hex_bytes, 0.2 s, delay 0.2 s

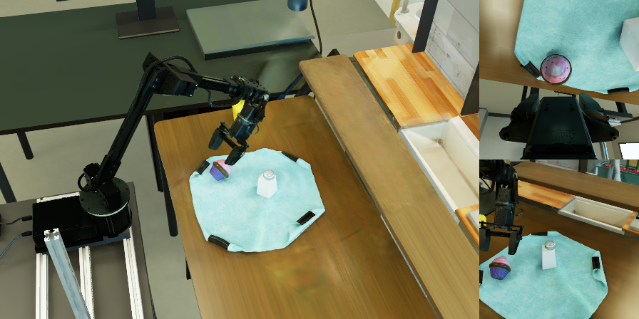R -41 946 938, -52 76 -39, 60 0 -80, 56. Camera 1030, 0 72 70, 100 0 0

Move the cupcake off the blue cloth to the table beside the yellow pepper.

8017F880A8017F9801000
